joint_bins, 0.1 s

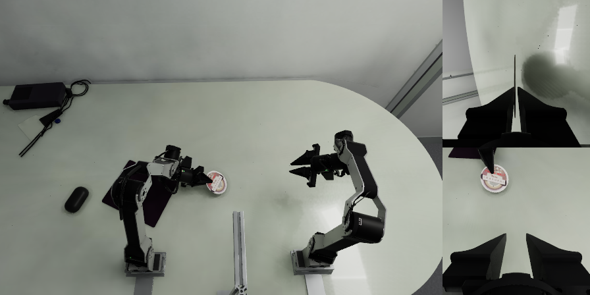R joints -16 87 62 -61 -46 94, 289 -240 176, 23 68 -69, 95 -32 0, 29. L joints -13 113 50 -7 57 -24, 298 66 50, -1 -86 -50, 1 50 -86, 3. Camera -150 47 1004, 54 -3 -84, -2 -100 2

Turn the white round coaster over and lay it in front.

128 128 128 128 128 128 87 128 128 128 129 128 128 0
